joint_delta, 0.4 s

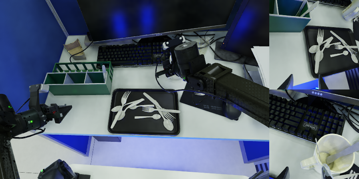R joints 35 95 71 -12 14 3, 426 -66 186, 76 24 -61, 37 -93 9, 36. L joints 39 50 50 -70 50 30, 212 299 206, 62 -47 -63, -18 -87 47, 30. Camera -2 3 723, 49 11 -87, 7 -99 -9

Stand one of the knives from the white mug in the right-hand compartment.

R481485461560496412499 L500500500500500500499
